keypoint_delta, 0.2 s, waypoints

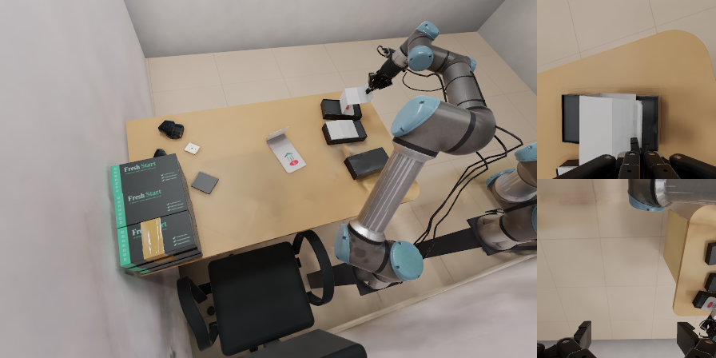R 1096 370 523, -12 87 47, -97 0 -25, 88. L 573 790 871, -24 97 -1, 97 24 5, 3. Camera 949, 11 89 44, 99 -12 0

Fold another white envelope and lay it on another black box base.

R500500500504500501496500499 L482514499502500502510504502
